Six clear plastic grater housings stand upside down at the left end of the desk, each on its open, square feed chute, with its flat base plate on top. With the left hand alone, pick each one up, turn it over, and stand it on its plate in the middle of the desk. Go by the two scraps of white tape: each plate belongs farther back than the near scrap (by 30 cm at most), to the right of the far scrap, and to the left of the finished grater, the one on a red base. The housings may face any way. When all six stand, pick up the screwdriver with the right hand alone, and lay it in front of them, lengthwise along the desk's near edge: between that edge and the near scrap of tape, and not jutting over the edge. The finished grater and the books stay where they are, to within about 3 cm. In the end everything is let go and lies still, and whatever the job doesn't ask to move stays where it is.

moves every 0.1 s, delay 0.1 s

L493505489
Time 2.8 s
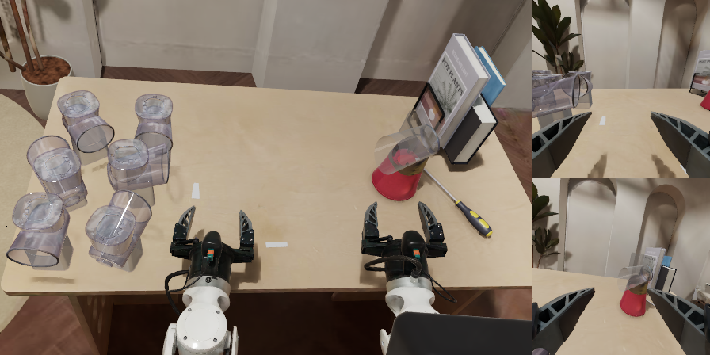C551 R588671378505499600598483495085e598672235 L505690377505509599600497495084e499671233

L485510479500502500500
L480514472
L479513472500501501500
L481513472500502501500
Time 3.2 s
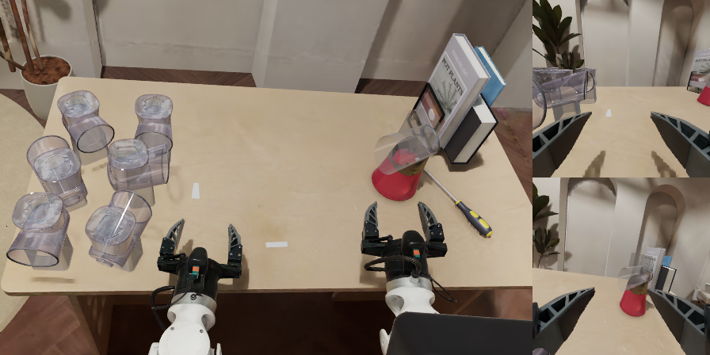C551 R588671378505499600598483495085e598672235 L498694368508508599600496493084e496668227

L480513472
L480513472500501501500
L480513472500502501500
L478514473
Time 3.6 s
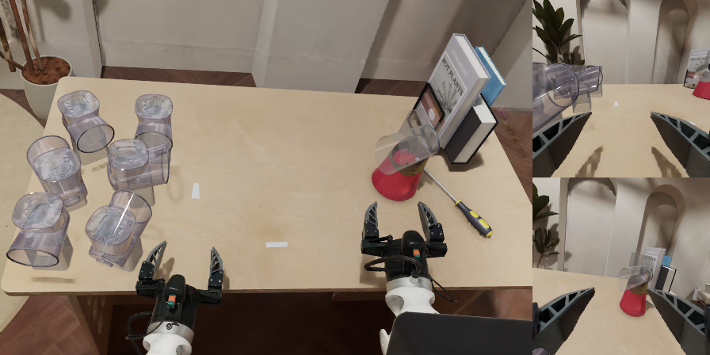C551 R588671378505499600598483495085e598672235 L491698357510507599599497490084e491665220

L477514473500501501500
L476513475500502501500
L474513476
L471509479500501501500
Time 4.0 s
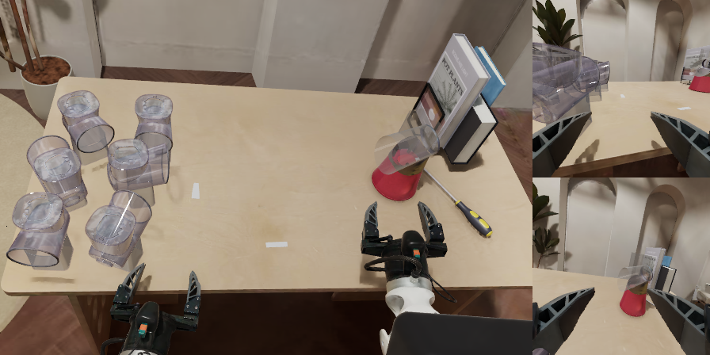C551 R588671378505499600598483495085e598672235 L481703348513506599599498487084e486661216

L470508481500502501500
L467504487
L467502492499501501500
L478500496
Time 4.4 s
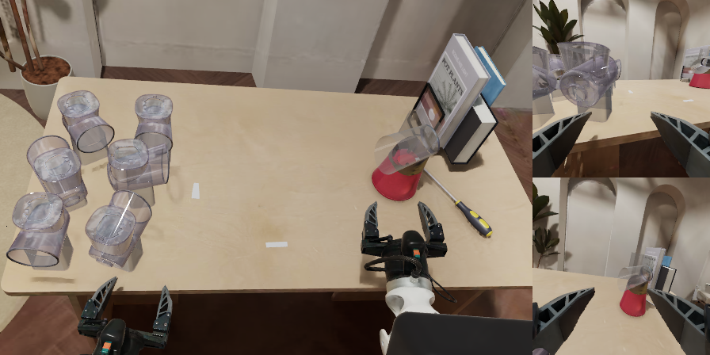C551 R588671378505499600598483495085e598672235 L469705343515506599599498485084e480659214

L483499499500501501500
L484498501501502500500
L487498502
L490498503500501501500
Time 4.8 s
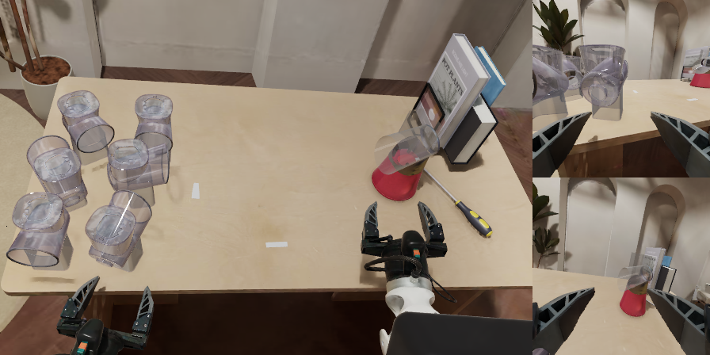C551 R588671378505499600598483495085e598672235 L463704343517506598599499483084e476658216

L491497503
L492498503
L493499502501501500500
L493498502
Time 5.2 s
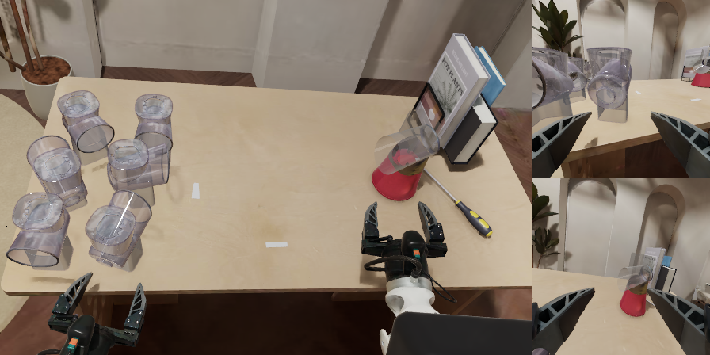C551 R588671378505499600598483495085e598672235 L461704344518506598598499482084e474658217

L491497503500501501500
L492497504
L492498504500501500500
L493498503501502500500
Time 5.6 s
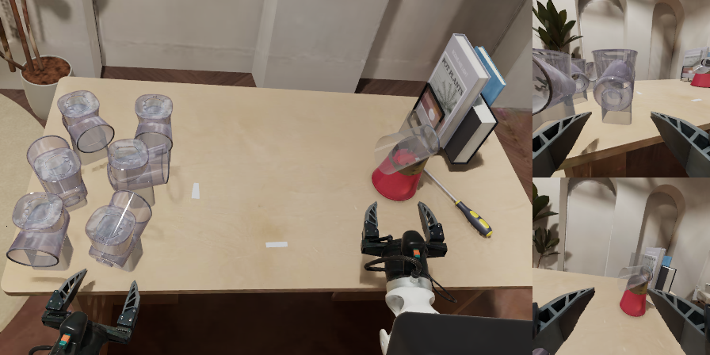C551 R588671378505499600598483495085e598672235 L458703345520506598598499480084e472658218

L494499502
L496499501
hold
hold
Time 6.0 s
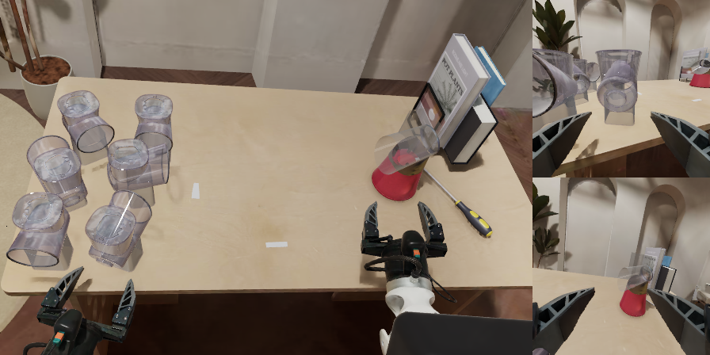C551 R588671378505499600598483495085e598672235 L457702345521505598598500479084e470659221

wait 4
L502501513
L504503526
L507503533
L507503532
L506503527
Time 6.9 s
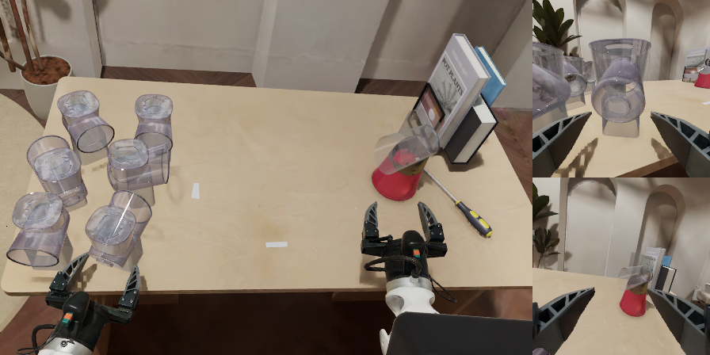C551 R588671378505499600598483495085e598672235 L459703356521505598598500479084e470662227

L505502522
L503502512499500500460
L502501504499501500460
L501502500500501500460
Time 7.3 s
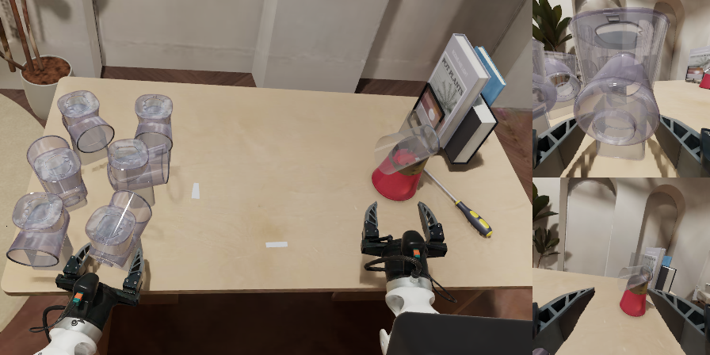C551 R588671378505499600598483495085e598672235 L460704362521505598598500479070e470664232

L501502500500500500460
L501502500499500500460
L501502500499500500460
L507495495501501505490
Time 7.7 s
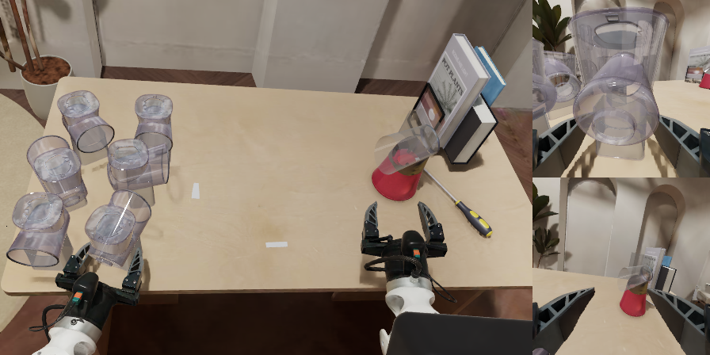C551 R588671378505499600598483495085e598672235 L460704362521505598598500479070e470664231

L513489491502501510490
L518481487503502512490
L521476486504502512490
L512483491503501507490
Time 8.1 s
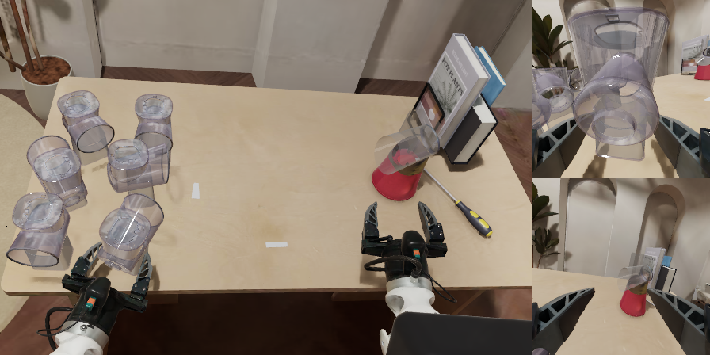C551 R588671378505499600598483495085e598672235 L466698357523506597596517477070e471662226

L504492496
L498497500
L498497501
L499497501
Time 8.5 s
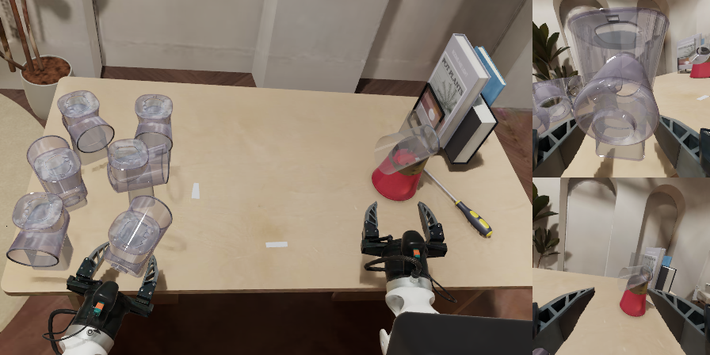C551 R588671378505499600598483495085e598672235 L467697356523505597596518477070e471661223

L499497501
L499497501
L499498501
hold
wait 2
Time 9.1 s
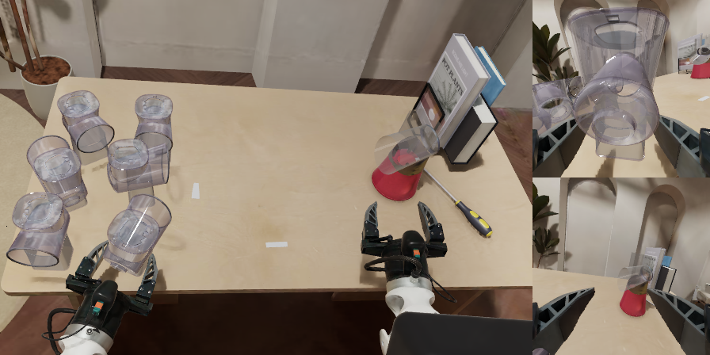C551 R588671378505499600598483495085e598672235 L467696357523505597596518477070e472662224

hold
L511498507501501507490
L521497515503502515490
L529495519505503518490
L529495519505503518490
R507500502497499500500 L529494519505503517490
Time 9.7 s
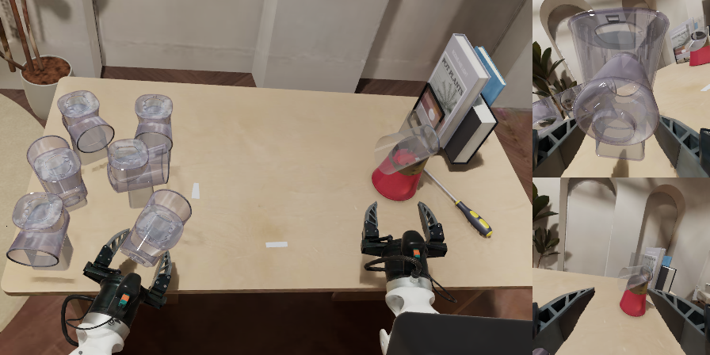C551 R588671378505499600598483495085e599672235 L476695363524505597587543476070e473664227

R513500504495498500500 L529494520505503517490
R524497506493497499500 L528495520505502518490
R529498507490495498500 L528495520505502518490
R534496509489495498500 L528495519505502517490
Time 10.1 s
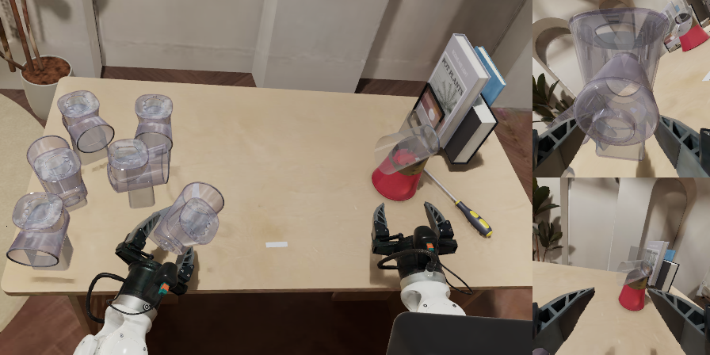C551 R596673380500512599598483502085e604672237 L487693370526503596572566478070e475667233

R535495510489495498500 L528496519505502518490
R535494510489495497500 L528497519504502518490
R535495509489495497500 L528496520505503517490
R532495509491496497500 L528495520505503517490
